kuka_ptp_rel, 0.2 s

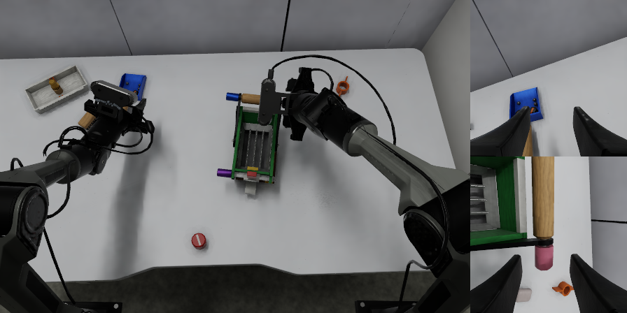R joints 26 108 -75 -24 28 -43, 448 -115 138, 57 16 -81, 82 -11 56, 46. L joints -2 110 -49 14 -30 6, 477 241 108, 86 -23 -46, -33 -93 -15, 44. Camera 9 2 853, 40 0 -92, -1 -100 -1

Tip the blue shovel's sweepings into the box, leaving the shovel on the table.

R: GRIP(46.5)
L: PTP_REL {A1 1.47, A2 0.28, A3 1.48, A4 -5.35, A5 -0.36, A6 0.52}
L: GRIP(44.3)
